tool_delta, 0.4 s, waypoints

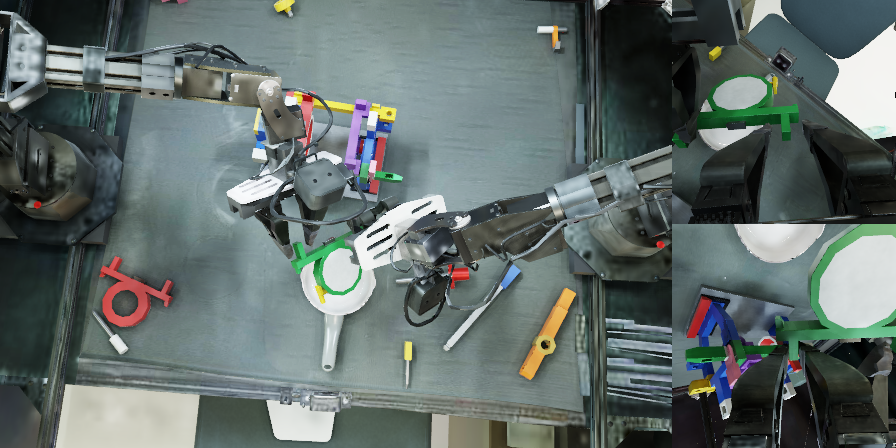R 31 860 206, -54 80 26, -79 -37 -49, 8. L -50 824 165, 14 66 -74, -80 -37 -48, 26. Camera 1031, 0 97 23, 100 0 0

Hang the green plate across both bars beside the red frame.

R500500500500500500492 L499499502500500499497
